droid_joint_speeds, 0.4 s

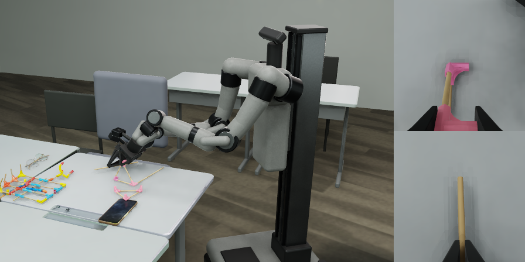R joints -3 8 2 -94 2 38 -13, 667 -219 24, 82 13 -55, 16 -99 1, 3. L joints -23 -8 -29 -86 -11 69 -26, 617 -86 88, 42 -40 -81, -70 -71 -2, 24. Torso joints 452. Base. Camera 740 1604 832, -23 -91 -34, -97 24 0

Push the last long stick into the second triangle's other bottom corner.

[0.27, 0.53, -0.06, -0.48, 0.14, -0.01, -0.55, 1.00, 0.00, 0.00, 0.00, 0.00, 0.00, 0.00, 0.00, 1.00, 0.000, 0.000, 0.000, 0.000]
